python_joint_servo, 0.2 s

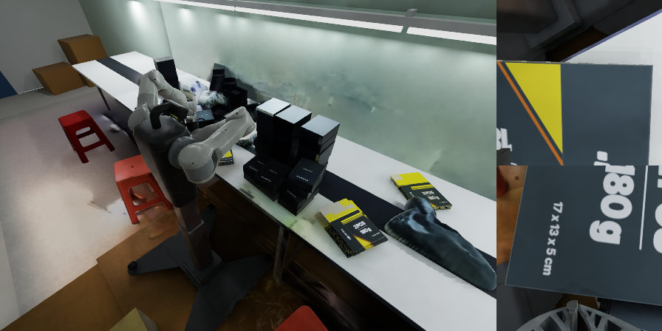R joints -171 97 147 -104 126 22 -33, 242 191 59, 12 38 -92, 95 -32 0, 0. L joints -35 -43 91 -84 83 -31 48, 325 354 68, -19 -36 -92, 41 82 -40, 79. Camera -295 -755 974, 52 52 -67, 69 -72 -1
right.servo_j([-2.982, 1.696, 2.562, -1.820, 2.204, 0.378, -0.580])
right.gripper.move(0.000)
left.servo_j([-0.617, -0.745, 1.584, -1.458, 1.453, -0.543, 0.845])
left.gripper.move(0.079)

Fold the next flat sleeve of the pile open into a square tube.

right.servo_j([-2.965, 1.766, 2.526, -1.733, 2.248, 0.411, -0.520])
left.servo_j([-0.600, -0.737, 1.570, -1.489, 1.429, -0.536, 0.776])
left.gripper.move(0.080)
